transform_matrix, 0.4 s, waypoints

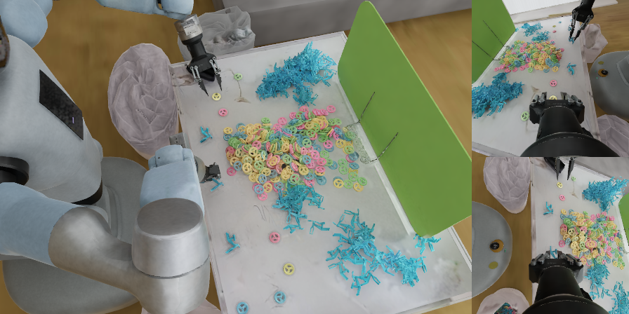R 385 -42 42, 33 25 -91, 95 -5 32, 22. L 444 266 49, 22 -56 -80, -98 -15 -17, 46. Camera 344 -481 1005, 11 45 -89, 97 -23 0
right matrix: -0.032 0.945 0.326 0.385 0.967 -0.054 0.250 -0.042 0.254 0.323 -0.912 0.042; gripper: 0.022
left matrix: 0.023 -0.975 0.219 0.444 -0.816 -0.145 -0.560 0.266 0.578 -0.166 -0.799 0.049; gripper: 0.046

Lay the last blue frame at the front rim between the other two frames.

right matrix: -0.040 0.941 0.337 0.387 0.973 -0.040 0.227 -0.041 0.227 0.337 -0.914 0.031; gripper: 0.010
left matrix: 0.156 -0.974 0.163 0.448 -0.845 -0.217 -0.489 0.277 0.512 -0.061 -0.857 0.040
